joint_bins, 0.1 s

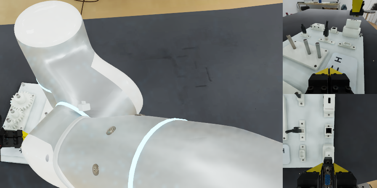R joints 72 -68 -27 102 4 35 62, 448 99 107, -7 -3 -100, -18 -98 4, 15. L joints 63 -24 -32 131 17 66 99, 493 281 27, 16 -73 -66, -98 -21 0, 0. Camera 158 -1 762, 53 -5 -85, -8 -100 0

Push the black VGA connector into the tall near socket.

127 128 128 127 128 127 127 0 128 128 128 128 128 128 128 0
